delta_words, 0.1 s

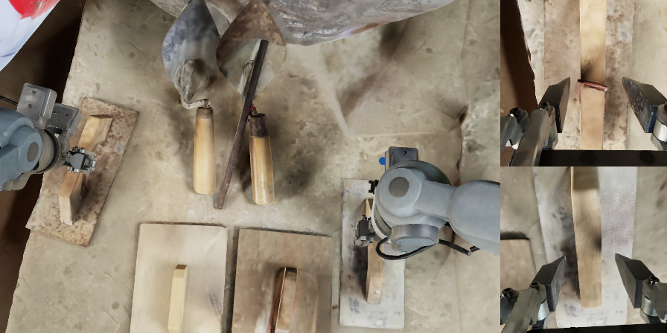R 213 1140 249, 2 100 1, 100 -2 -7, 50. L -291 1128 394, 11 96 25, 96 -4 -27, 51. Camera 1189, 0 95 32, 100 0 0

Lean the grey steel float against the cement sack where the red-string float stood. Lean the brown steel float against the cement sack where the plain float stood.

R left 2 down 10 near 2 tipaway 0 L left 3 down 12 tipaway 0 close 1
